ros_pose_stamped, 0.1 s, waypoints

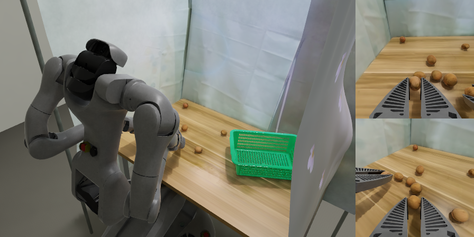R 388 41 42, 63 42 -65, 56 -83 0, 33. L 411 172 48, 82 1 -58, 1 -100 -1, 28. Camera -465 -681 951, 63 53 -56, 64 -77 0
right_pose: {position: {x: 0.3877, y: 0.0411, z: 0.0422}, orientation: {x: -0.869, y: -0.264, z: -0.400, w: 0.121}}
right_gripper: {position: 0.0326}
left_pose: {position: {x: 0.4108, y: 0.1716, z: 0.0485}, orientation: {x: -0.888, y: 0.000, z: -0.459, w: 0.008}}
left_gripper: {position: 0.0278}

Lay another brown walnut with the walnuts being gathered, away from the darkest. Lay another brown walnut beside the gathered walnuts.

right_pose: {position: {x: 0.3898, y: 0.0480, z: 0.0382}, orientation: {x: -0.867, y: -0.266, z: -0.402, w: 0.123}}
right_gripper: {position: 0.0208}
left_pose: {position: {x: 0.4082, y: 0.1747, z: 0.0425}, orientation: {x: -0.888, y: -0.003, z: -0.459, w: 0.003}}
left_gripper: {position: 0.0177}
